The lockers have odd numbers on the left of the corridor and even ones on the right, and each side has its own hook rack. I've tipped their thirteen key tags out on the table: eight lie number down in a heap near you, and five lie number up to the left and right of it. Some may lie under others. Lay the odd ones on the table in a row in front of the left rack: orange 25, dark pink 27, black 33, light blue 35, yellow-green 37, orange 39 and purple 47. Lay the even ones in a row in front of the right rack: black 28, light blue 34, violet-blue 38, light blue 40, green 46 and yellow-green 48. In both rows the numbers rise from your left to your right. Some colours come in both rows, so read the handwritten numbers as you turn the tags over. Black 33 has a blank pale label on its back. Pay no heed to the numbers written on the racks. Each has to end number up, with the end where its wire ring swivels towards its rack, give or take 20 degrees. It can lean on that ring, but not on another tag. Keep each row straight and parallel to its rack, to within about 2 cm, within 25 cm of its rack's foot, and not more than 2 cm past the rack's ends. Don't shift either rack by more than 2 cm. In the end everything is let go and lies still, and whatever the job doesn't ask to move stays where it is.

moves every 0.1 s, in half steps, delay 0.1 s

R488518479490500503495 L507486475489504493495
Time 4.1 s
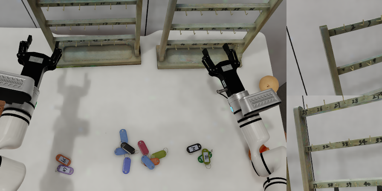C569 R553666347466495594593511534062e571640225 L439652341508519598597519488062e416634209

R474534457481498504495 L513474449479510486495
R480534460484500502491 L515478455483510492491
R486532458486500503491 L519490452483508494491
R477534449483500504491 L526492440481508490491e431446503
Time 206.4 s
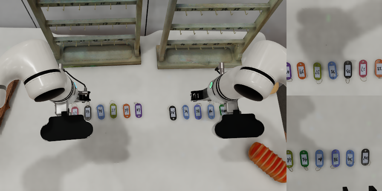C569 R544677312499597524400500495036e588586263 L458677311498597524400500492031e416582266

hold
hold
hold
hold
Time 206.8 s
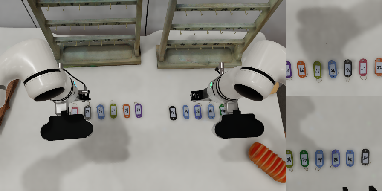C569 R544677312499597524400500495036e588586263 L458677311498597525400500492031e416582266

hold
hold
hold
hold
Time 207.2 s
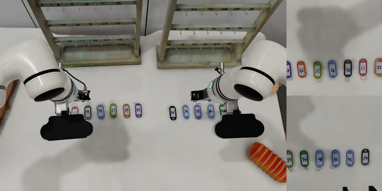C569 R544677312499597524400500495036e588586263 L458677311498597525400500492031e416582266

hold
hold
hold
hold
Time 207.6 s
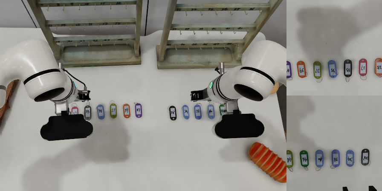C569 R544677312499597524400500495036e588586263 L458677311498597525400500492031e416582266

hold
hold
hold
hold
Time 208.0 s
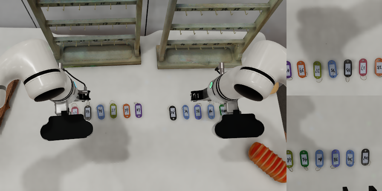C569 R544677312499597524400500495036e588586263 L458677311498597525400500492031e416582266

done
